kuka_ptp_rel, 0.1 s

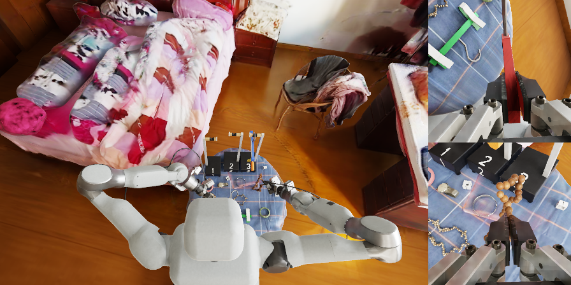R joints -74 -17 -1 121 81 5 -3, 415 -278 200, 60 42 -68, 56 -83 -1, 6. L joints -56 -44 105 -121 -135 39 9, 252 -9 272, -31 -63 -71, -51 -52 68, 10. Camera -100 -13 1442, 53 2 -84, 2 -100 -1

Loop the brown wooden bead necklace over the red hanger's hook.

R: PTP_REL {A1 1.45, A2 -2.17, A3 0.42, A4 0.04, A5 0.99, A6 -0.27, A7 -3.60}
R: GRIP(0.0)
L: GRIP(0.0)
